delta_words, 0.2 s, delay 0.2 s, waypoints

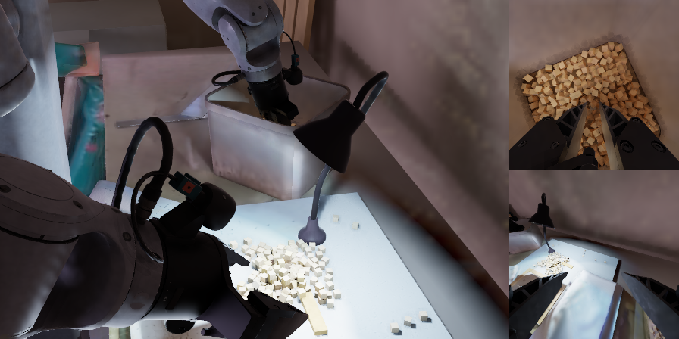R 12 370 416, 66 57 49, 59 1 -81, 82. L 50 600 1126, 23 96 15, 53 0 -85, 18. Camera 655, 0 51 86, 100 0 0

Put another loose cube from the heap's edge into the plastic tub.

L left 4 up 91 near 2 tipaway 0 close 1
